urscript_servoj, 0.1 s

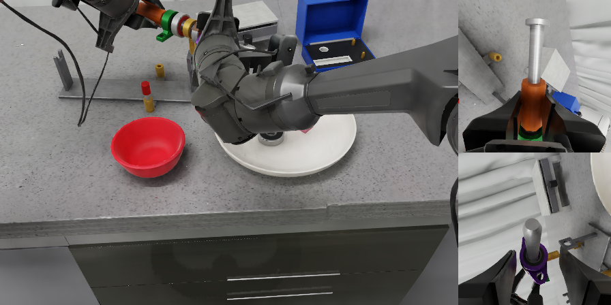R joints 51 101 -65 77 -46 43, 417 -25 145, 97 8 -24, -25 17 -95, 53. L joints -18 111 -106 -21 47 -62, 500 69 147, 56 -43 -71, 56 -43 71, 24. Camera -133 -34 480, 69 -1 -72, -4 -100 -2
servoj([0.8845, 1.7609, -1.1327, 1.3494, -0.8016, 0.7494]) # right
rq_move(120) # right
servoj([-0.3205, 1.9399, -1.8526, -0.3609, 0.8125, -1.0814]) # left
rq_move(194) # left

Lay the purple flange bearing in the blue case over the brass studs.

servoj([0.8800, 1.7551, -1.1351, 1.3608, -0.8085, 0.7479]) # right
rq_move(153) # right
servoj([-0.3181, 1.9404, -1.8475, -0.3594, 0.8074, -1.0800]) # left
rq_move(255) # left
